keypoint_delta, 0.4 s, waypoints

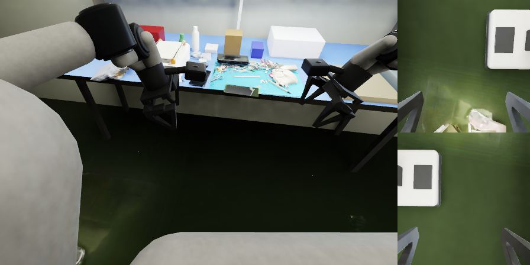R 286 319 391, -45 89 -1, 0 2 100, 89. L -62 314 376, 31 95 0, 1 0 -100, 89. Base. Camera 511, 0 71 70, 100 0 0

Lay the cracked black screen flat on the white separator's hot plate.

R500501501499498498498499498 L500500500501500499501501499 B520497502
